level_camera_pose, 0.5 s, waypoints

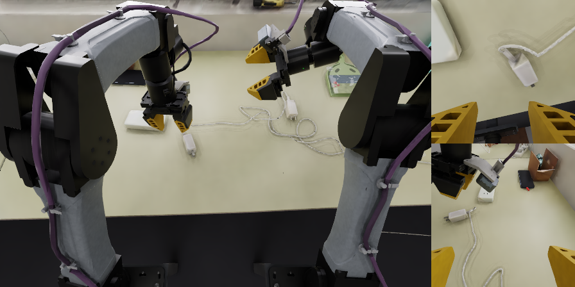R 89 413 403, -91 42 2, 2 0 100, 92. L -107 474 288, 7 95 -30, 98 -13 -17, 47. Camera 552, 0 89 45, 100 0 0
R522603351409542502502500600092 L473619322507595470598487483047

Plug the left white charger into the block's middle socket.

R522603351409542503503499600093 L482622319510594467594501533043
